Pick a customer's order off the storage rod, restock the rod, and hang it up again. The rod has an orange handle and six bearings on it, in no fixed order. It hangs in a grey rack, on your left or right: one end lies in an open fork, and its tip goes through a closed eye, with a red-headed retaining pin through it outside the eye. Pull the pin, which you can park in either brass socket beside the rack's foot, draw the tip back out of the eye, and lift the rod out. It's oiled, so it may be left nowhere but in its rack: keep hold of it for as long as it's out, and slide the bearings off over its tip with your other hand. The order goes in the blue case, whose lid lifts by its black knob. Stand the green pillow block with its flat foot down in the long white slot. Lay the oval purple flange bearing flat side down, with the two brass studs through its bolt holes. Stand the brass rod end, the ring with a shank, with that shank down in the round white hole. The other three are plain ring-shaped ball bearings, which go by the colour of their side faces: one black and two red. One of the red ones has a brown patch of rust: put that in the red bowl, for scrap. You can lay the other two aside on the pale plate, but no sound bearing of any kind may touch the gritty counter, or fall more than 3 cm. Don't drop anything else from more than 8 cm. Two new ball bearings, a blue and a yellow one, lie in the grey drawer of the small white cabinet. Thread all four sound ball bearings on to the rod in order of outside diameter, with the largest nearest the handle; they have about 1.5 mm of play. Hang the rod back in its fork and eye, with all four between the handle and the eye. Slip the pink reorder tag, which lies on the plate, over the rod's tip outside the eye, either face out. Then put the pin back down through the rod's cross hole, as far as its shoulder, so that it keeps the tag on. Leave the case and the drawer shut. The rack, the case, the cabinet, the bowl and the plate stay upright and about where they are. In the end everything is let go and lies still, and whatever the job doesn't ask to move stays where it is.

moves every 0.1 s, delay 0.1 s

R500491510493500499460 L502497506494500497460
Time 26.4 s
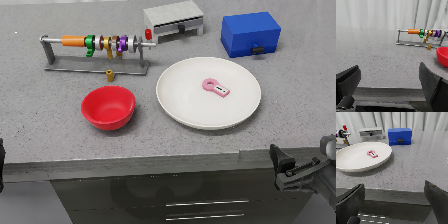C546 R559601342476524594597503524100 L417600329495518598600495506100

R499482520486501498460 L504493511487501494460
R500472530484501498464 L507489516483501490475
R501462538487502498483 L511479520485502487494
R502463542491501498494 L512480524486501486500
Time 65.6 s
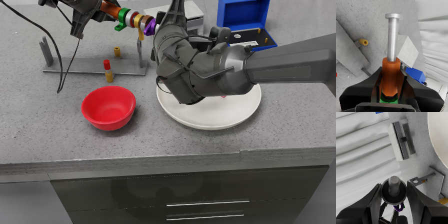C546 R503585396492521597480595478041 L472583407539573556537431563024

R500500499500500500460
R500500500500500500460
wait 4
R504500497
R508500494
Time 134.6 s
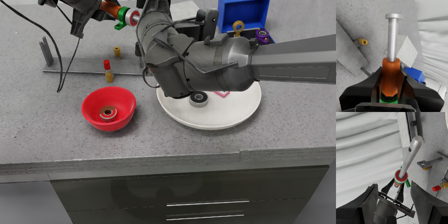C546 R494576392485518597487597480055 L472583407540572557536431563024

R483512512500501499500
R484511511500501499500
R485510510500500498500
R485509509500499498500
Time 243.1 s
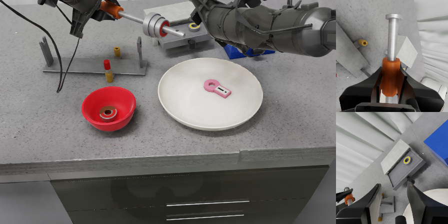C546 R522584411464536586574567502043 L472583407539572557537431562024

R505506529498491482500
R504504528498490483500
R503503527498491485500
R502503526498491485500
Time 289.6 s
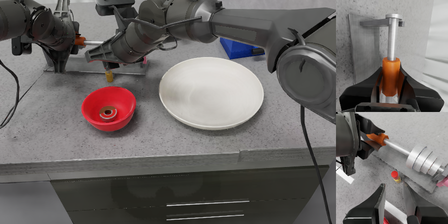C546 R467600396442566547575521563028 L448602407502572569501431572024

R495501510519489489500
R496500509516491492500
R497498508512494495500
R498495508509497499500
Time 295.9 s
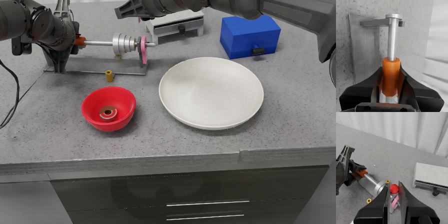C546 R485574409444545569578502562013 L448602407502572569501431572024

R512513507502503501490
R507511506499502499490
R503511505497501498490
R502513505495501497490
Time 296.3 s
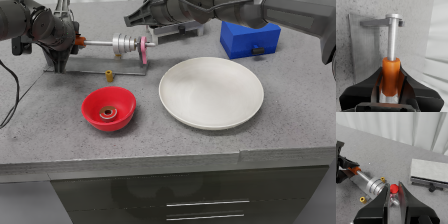C546 R488577410445545571580502560013 L448602407502572569501431572024

R501515506494501496490
R501518506493501496490
R502519506493501496490
R502518505494500496490
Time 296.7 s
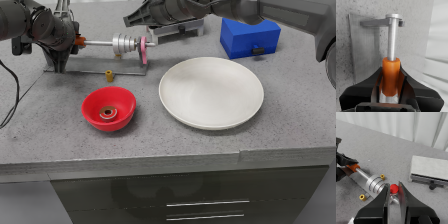C546 R488580411446549569580503560013 L448602407502572569501431572024

R502515505496500497490
R502512504497501498490
R501509504
R501508504
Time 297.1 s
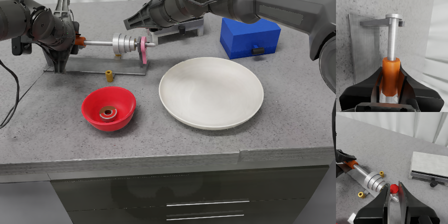C546 R488582411448552567580503560013 L448602407502572569501431572024

R501508504
R501509503
R501508502
R502505502
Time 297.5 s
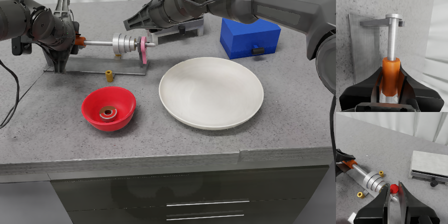C546 R488584412448554567580503560013 L448602407502572569501431572024

R502502501
hold
hold
hold
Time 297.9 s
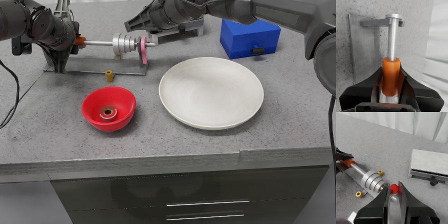C546 R489584412449554567580503559013 L448602407502572569501431572024

hold
R500502500
R500504500
R500506500
R500507500
R500510501
R500511501
R500511501
R500512500
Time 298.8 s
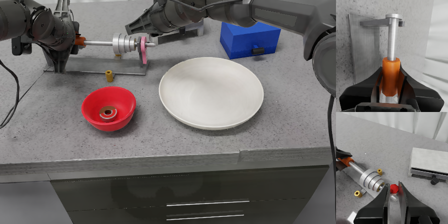C546 R489586412449554567581503559013 L448602407502572569501431572024

R499512500
R499512500
R499514499
R500516499
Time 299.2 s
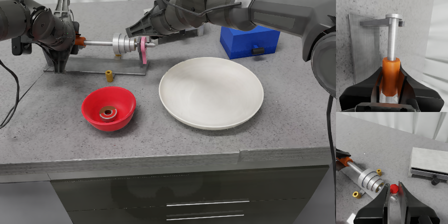C546 R489588413449553568581503559013 L448602407502572569501431572024

R500516498
R499515498
R499512497
R498510497
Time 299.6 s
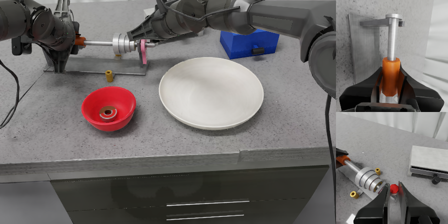C546 R489590413449553568581503559013 L448602407502572569501431572024

R499508496
R499508496
R498508497
R498507497
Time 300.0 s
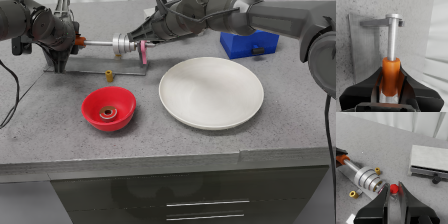C546 R489590413449552568581503559013 L448602407502572569501431572024

R499506497
R499505497
R500505498
R500504498
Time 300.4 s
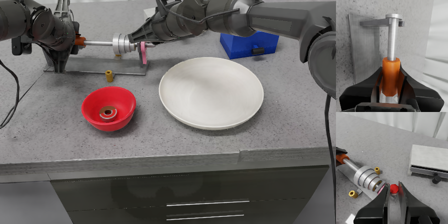C546 R489591413449553568581502559013 L448602407502572569502431572024

R500504498
R500503498
R500503499
R500503499
R500502499
R500502499
R500502499
R500502499
R500502499
R500500500
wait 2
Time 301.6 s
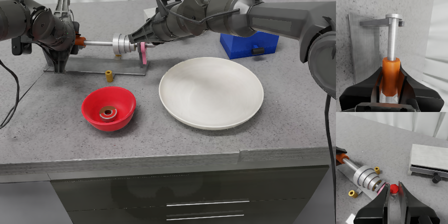C546 R489591413449553568581503559013 L448602407502572569502431572024

hold
hold
hold
R500495500
R500491500
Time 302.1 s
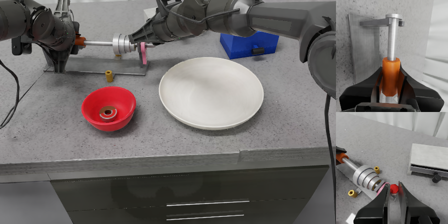C546 R489591413449553568581503559013 L448602407502572569502431572024

R500488500
R499484500
R499480500
R499477500503500502490
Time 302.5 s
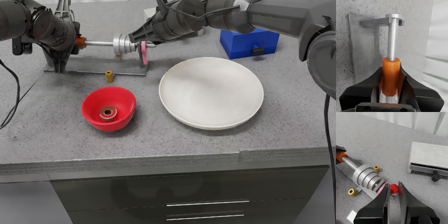C546 R490592413450556566581503559013 L448602407502572569502431572024

R498478500504500502490
R498480500504500502490
R497480500504500502490
R497480500504500503490
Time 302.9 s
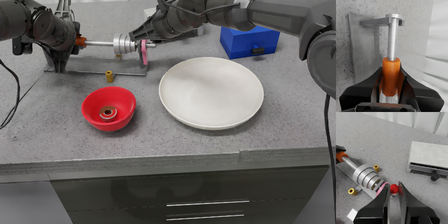C546 R490591413451557565581503559013 L448602407502572569502431572024

R497480500505500503490
R497480500505500503490
R497481500504500503490
R497485501504499502490
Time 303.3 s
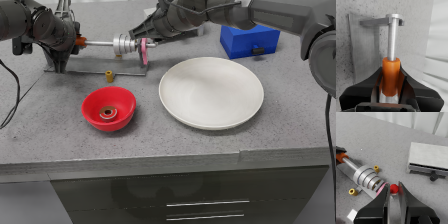C546 R490590413450556566581503558013 L448602407502572569502431572024

R497490502503499502490
R499495503
R502498505
R503498505
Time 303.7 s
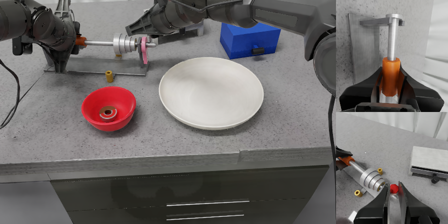C546 R489587412449555566580504559013 L448602407502572569501431572024

R502498504
R501498504
R501499503
R502500503
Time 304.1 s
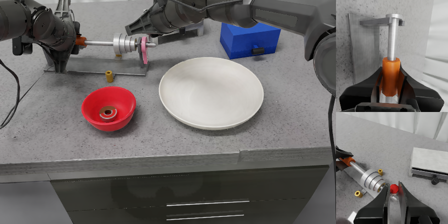C546 R488586412448554567580503560013 L448602407502572569501431572024

R502501502
R502501502
R501502501
hold
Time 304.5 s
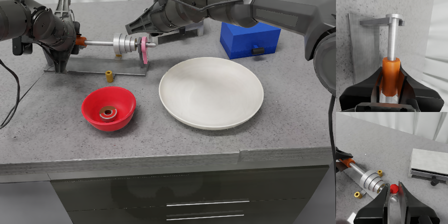C546 R489586412448553567580503560013 L448602407502572569501431572024

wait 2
R499500498500499499490
R498499495500498499490
R498499495
R498500496
R499500496
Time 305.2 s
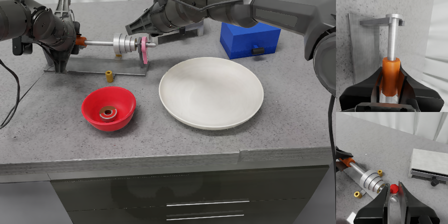C546 R488586412448553567580503560013 L448602407502572569501431572024

R499499496
R499499496
R499500496
R499500496
R499500496
R500500497
hold
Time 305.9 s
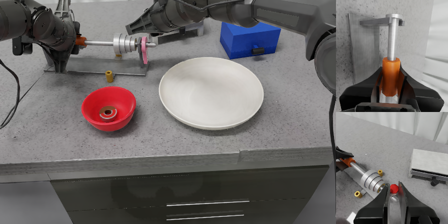C546 R488585412448553567580502561013 L448602407502572569501431572024

hold
hold
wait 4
R499500499500499500490
R498499498500498500490
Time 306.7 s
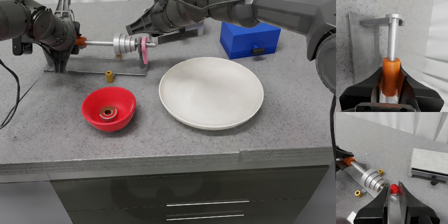C546 R488586411448554566579502561013 L448602407502572569501431572024

R498499498
hold
hold
hold
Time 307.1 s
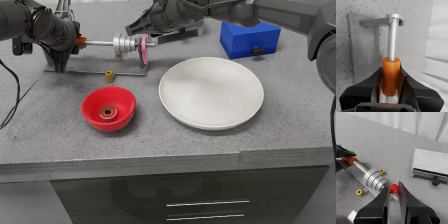C546 R488585411446554565578502562013 L448602407502572569501431572024

hold
R500502501
R500503501
R500506501
R500508501
R499508502
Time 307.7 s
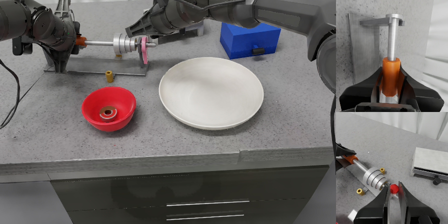C546 R488587410446554565578503562013 L448602407502572569501431572024

R499509503
R499511502
R499512502
R499513502
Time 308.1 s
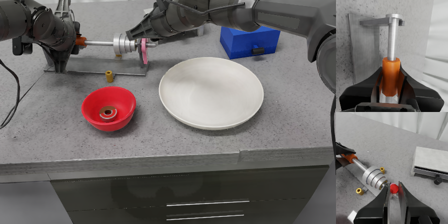C546 R488588410446553565578503562013 L448602407502572569502431572024

R499515502
R500516502
R500514502
R499512502
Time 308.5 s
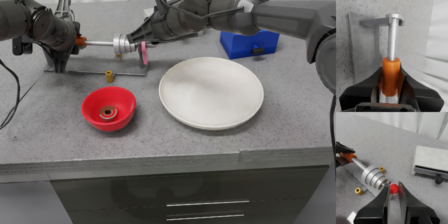C546 R488589410446552566578503563013 L448602407502572569502431572024

R499510502
R500509502
R500509502
R500509501
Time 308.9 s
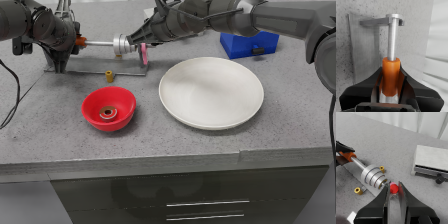C546 R488590411446552566578502563013 L448602407502572569502431572024

R500507501
R500506501
R500505501
R500505501
R500504500
